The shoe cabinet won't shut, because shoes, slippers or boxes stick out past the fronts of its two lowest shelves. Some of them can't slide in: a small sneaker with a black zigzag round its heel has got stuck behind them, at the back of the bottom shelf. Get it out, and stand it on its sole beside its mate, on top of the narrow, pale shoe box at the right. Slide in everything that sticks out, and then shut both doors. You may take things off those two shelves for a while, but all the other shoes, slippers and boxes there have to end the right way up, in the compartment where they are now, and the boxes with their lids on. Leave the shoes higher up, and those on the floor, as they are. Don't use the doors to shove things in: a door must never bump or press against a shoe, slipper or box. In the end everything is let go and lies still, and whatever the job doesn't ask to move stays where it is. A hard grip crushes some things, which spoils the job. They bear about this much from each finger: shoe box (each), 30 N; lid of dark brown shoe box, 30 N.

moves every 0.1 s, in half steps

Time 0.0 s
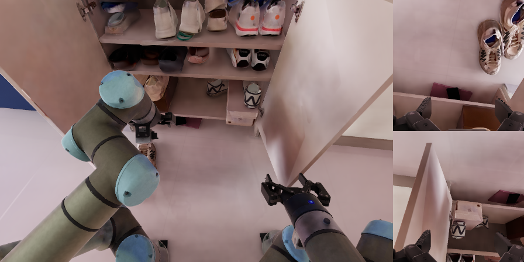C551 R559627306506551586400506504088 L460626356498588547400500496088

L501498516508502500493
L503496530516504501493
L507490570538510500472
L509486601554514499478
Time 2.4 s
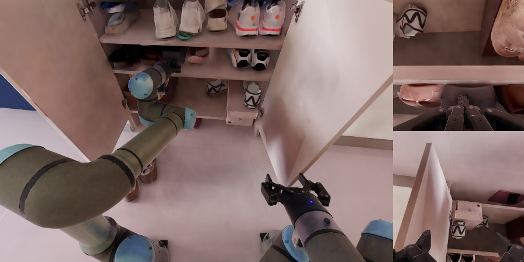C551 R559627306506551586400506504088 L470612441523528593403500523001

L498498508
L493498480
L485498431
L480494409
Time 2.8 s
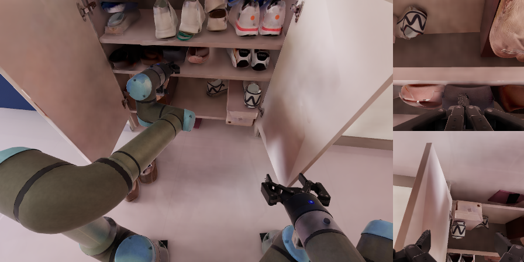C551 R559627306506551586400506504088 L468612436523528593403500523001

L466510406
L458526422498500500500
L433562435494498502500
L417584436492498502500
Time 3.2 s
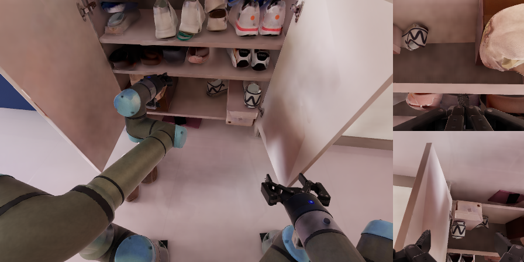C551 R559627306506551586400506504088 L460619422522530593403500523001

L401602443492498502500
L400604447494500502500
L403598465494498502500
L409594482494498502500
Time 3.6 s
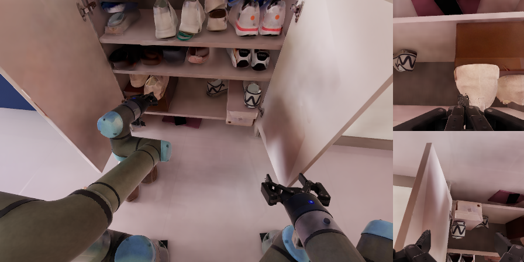C551 R559627306506551586400506504088 L442637413521534592402500522001

L432568507494498502500
L453550520494500502500
L482522541
L497508554
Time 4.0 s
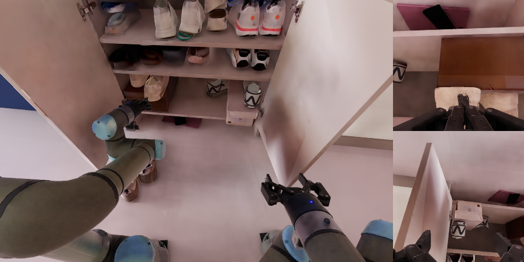C551 R559627306506551586400506504088 L434645418520537590402501522001

L507500562
L509500562
L507500562
L509500560
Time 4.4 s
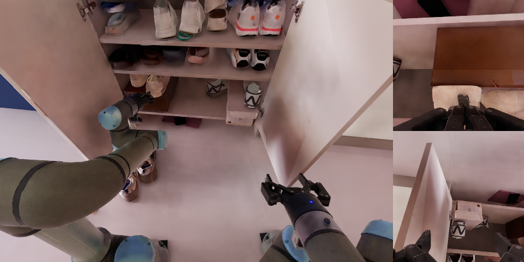C551 R559627306506551586400506504088 L436645428520537590402500522001

L507500560
L509502560
L506502552
L506502544
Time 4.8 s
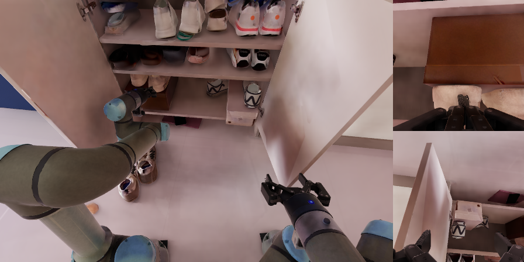C551 R559627306506551586400506504088 L437645438520537590402500522001

L503502524
L501500512
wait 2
L497498486
L495496472
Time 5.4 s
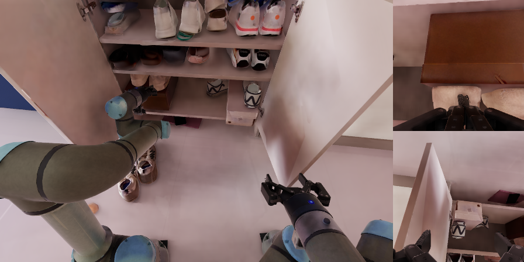C551 R559627306506551586400506504088 L437645439520538590402500522001

L491492440
L488488421
L471470425504486500500
L457454442506474500500
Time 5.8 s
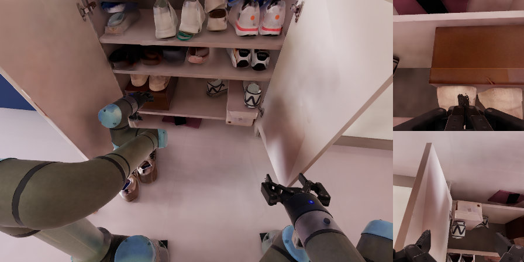C551 R559627306506551586400506504088 L434642427516537591402500518001

L432422455510462498500
L418406456510460498500
L408392464512458501500
L407390472510456500500
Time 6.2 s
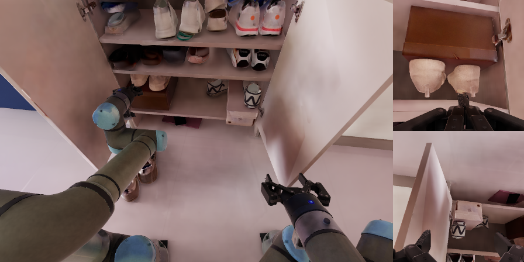C551 R559627306506551586400506504088 L419626420493531595400500492001

L416400490510462500500
L426412505508468500500
L455448528506482502500
L474470543504488502500
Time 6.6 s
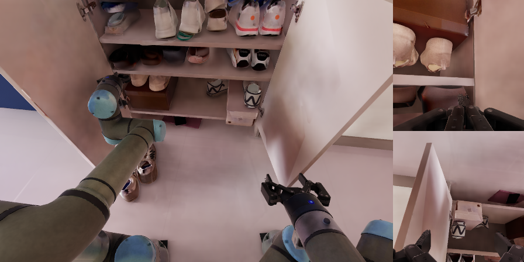C551 R559627306506551586400506504088 L408612422476527593403500475001

L497494560
L503496566
L509500566
L509498560
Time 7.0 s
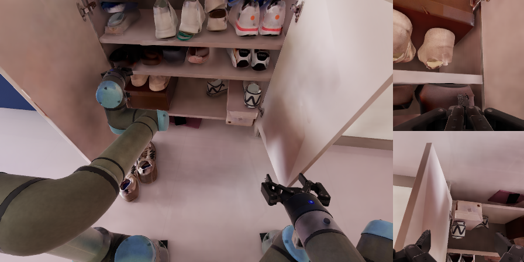C551 R559627306506551586400506504088 L408612433474526593404500473001

L509498558
L509500558
L509502558
L509500558
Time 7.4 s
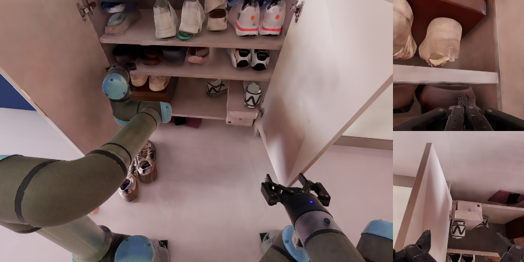C551 R559627306506551586400506504088 L410611443474526593404500473001

L508500548
L506500540
L503502520
L502500510
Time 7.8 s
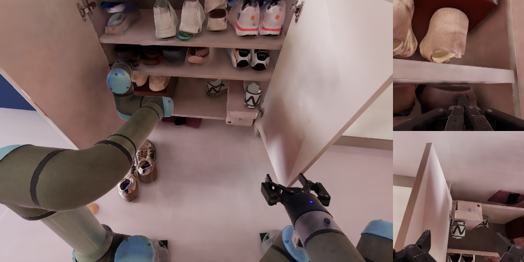C551 R559627306506551586400506504088 L411612449474526593404500473001

hold
hold
L503500486
L505498470
L513496437
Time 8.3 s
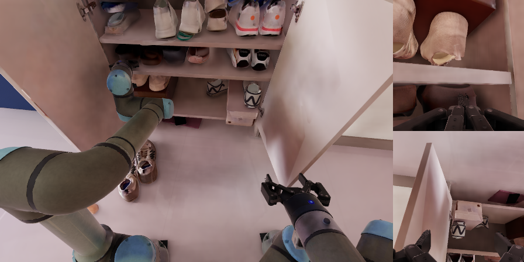C551 R559627306506551586400506504088 L411612446474526593404500473001

L518492413
L530504411500510500514
L539514426498520498508
L570542449496532498522
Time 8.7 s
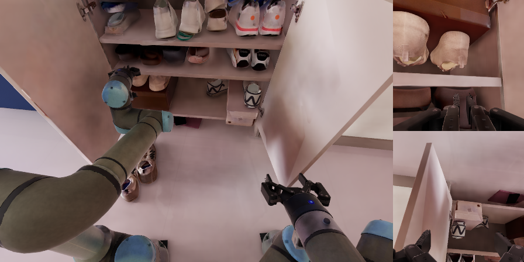C551 R559627306506551586400506504088 L418614432482527594402500481011

L594560458496538500511
L617576477496540500525
L621578488496538500514
L624578508496534500523
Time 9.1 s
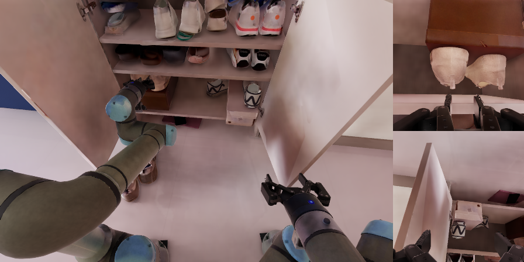C551 R559627306506551586400506504088 L438626428504530595400500504034

L623578518496534502513
L625574534496532502523
L624572540494532502512
L622568550496530500521
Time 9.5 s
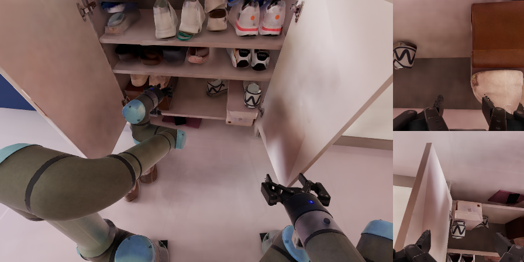C551 R559627306506551586400506504088 L460640434523533592403500524057

L620566554496530500511
L617566558496528502521
L617566560496528502512
L615568559496528502519
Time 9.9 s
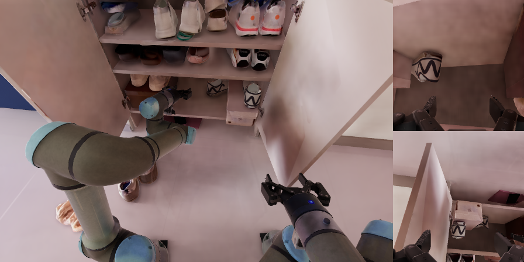C551 R559627306506551586400506504088 L481652444539535585409500541077

L615570561498528502511
L611568565498526502509
L609568569496522502500
L591556566496516502500
